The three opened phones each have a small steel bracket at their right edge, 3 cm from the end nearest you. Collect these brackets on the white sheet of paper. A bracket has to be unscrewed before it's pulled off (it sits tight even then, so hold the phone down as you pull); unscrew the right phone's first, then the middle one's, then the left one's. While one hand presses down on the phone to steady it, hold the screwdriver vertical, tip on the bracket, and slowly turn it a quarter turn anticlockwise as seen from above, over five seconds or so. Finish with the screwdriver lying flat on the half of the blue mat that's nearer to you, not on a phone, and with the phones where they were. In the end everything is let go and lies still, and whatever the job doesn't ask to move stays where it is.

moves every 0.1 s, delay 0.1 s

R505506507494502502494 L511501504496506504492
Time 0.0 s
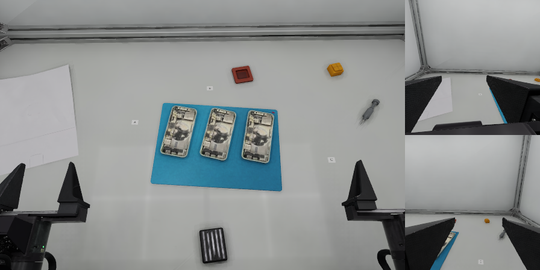C565 R578608289498502600600500502088 L432609286497503600600499503088

R509512515488504504494 L523499509493512508492
R512517520484505505490 L529501511491516509488
R512521521482505505493 L530501512492516509492
R512522521481505505490 L529503512492516509488
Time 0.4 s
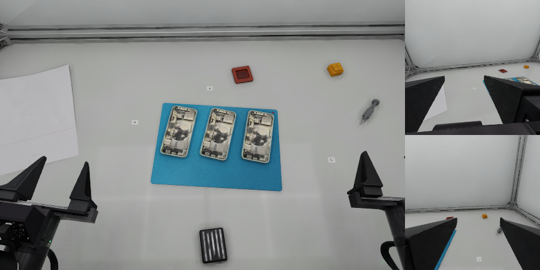C565 R583611295504516599600505495077 L441612289514516598598510485074

R512521521482505506493 L531504512492517509491
R513519520483506506490 L530504513493517509487
R513519520483506506493 L531505513494517508492
R512519520483505506490 L531506513494517508488
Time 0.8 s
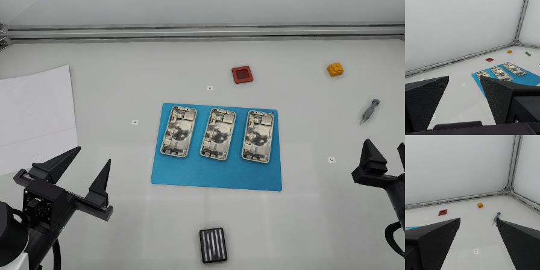C565 R587616303509535593598511486064 L453616293533529590590519461059

R512521520482505506493 L532506513494518508492
R512521520482505506490 L533507514494518507488
R512520520483505506493 L533507515495518507491
R512520519483505506490 L534508515495518507487
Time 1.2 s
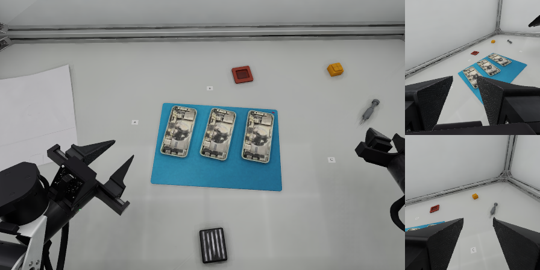C565 R592622311512555583596515477052 L465621297550542576575524438044

R512520519483505506493 L534508515495519506492
R512518519484505506490 L534508515495519505489
R512518519485505506493 L533510515495518504492
R511517518485505506491 L533510514495517503489
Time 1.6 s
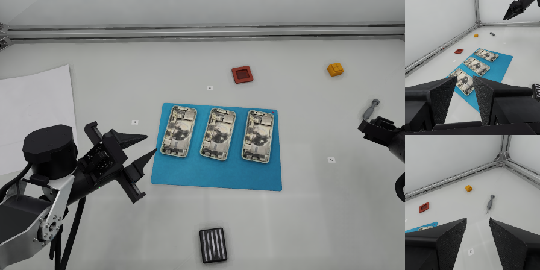C565 R597627318513570570593516467040 L477625302564551558554524419029

R511518517485505506494 L533510514495517503492
R510517517486505505494 L533510515496517503492
R510517517486505505500 L533510515496517502500
R510516516486505505500 L533511515496517501500
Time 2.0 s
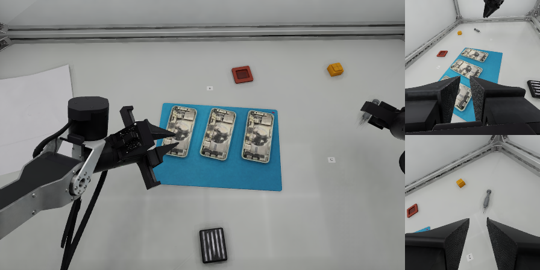C565 R601632325512582555589516458032 L489630306573557538532520408019

R510516516487505505500 L533511515496516500500
R510515516487504505500 L533511515497516500500
R509516515487504505500 L533512515497516499500
R509515515487504505500 L533512515497515499500
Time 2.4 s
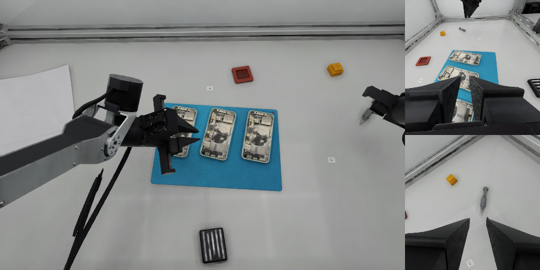C565 R605636331510591541585513449032 L500635310579559517511515402019

R508515515487504505500 L532513515497515498500
R508515515488504504500 L533512514497515497500
R508515515489504504500 L532513515496514497500
R504511509493502503500 L522507511498508498500
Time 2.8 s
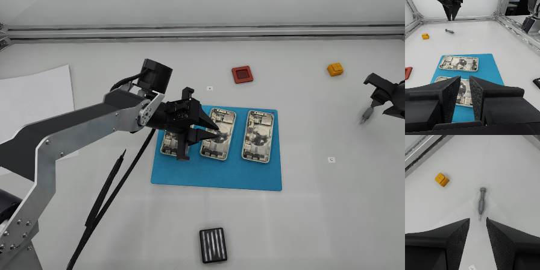C565 R608640336507596526582510443032 L511641314582557498491509401019

R504510507493502502500 L519506510499506498500
R503509506492502502500 L519506508499508497500
R504508508494502502500 L521511508498508497500
R502507504496501502500 L513508505498504499500
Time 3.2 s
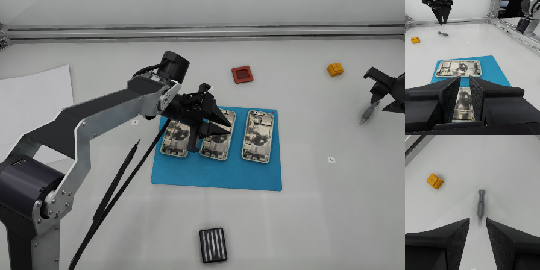C565 R610643339506598519580507440032 L518644317583554489482507402019

R501506503496501502500 L511504505500504498500
R500505503496501502500 L511503504500504498500
R500505504496501501500 L511508504499504499500
R500505502496501501500 L510508502498504499500
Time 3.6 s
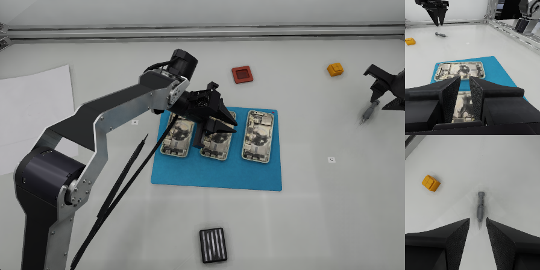C565 R611644341504599515579506438032 L521646319583553485478506403019

R500504502497501501500 L509505503499503499500
R500504502497501501500 L509504503499503499500
R500504502497501501500 L509504502499503498500
R500504501 L508505502499503499500
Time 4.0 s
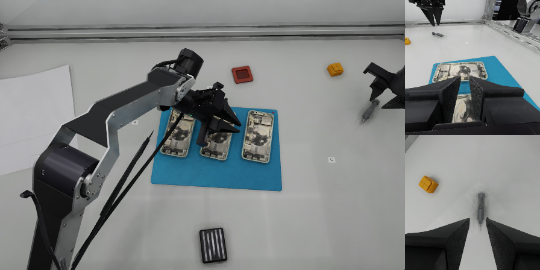C565 R612645342504599512578505437032 L523647320584551481475505403019

R500503500 L505504501
R499502499 L504501500
R499501499 L503500499
R498501499 L502501499
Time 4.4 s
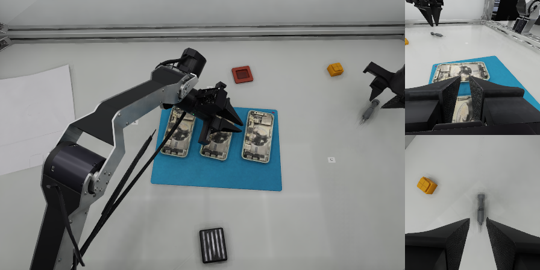C565 R612645342504599511578504437032 L524648321583551479473505404019

R498501499 L502501499
R498501499 L502501499
L502501499
L501502499
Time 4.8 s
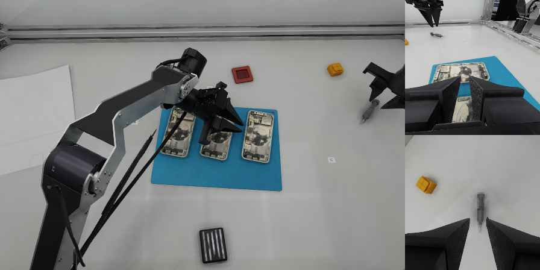C565 R612646342504599511577504437032 L524648320583551479473505404019

hold
hold
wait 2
R501515497497500501500
R502529495494501502500
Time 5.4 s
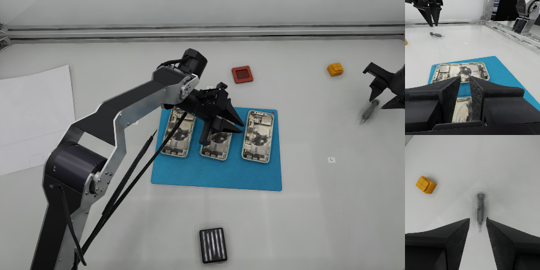C565 R612646342503599510577504437032 L524648320583551479473505404019

R502530495495501502500
R502523498496501502495
R502516500498501501495
R502511502
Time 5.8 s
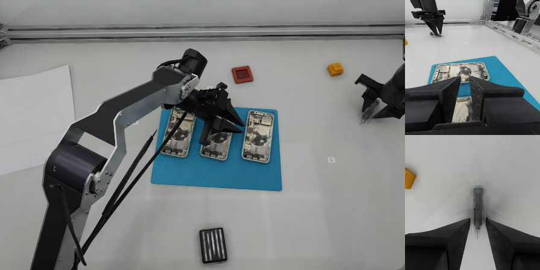C565 R612656340501600503577501436028 L524648320583551479473505404019

R501509502499500501500
R501508501
R501508500
R500505500500500500495
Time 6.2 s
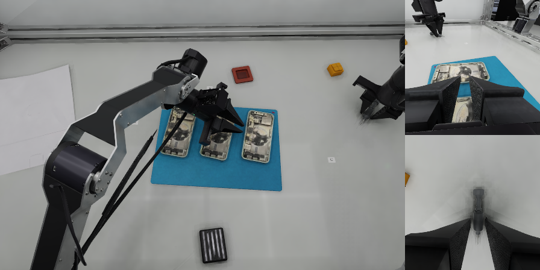C565 R612658340501600502577500436027 L524648320583551479473505404019

R500504500499500500495
R500504500
R500504500
R500504499
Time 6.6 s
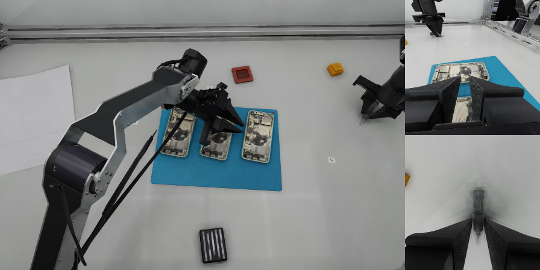C565 R612658340501600502577500436023 L524648320583551479473505404019

R500504499
R500504499500500501478
R500503498500500501478
R500503499499500501486
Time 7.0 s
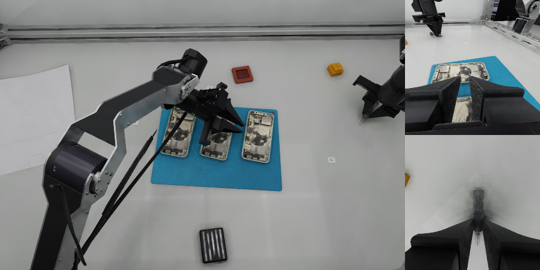C565 R612658340501600502577500436016 L524648320583551479473505404019

R500503499499500501486
R500503499500500500485
R500498499
R500494500501500500490
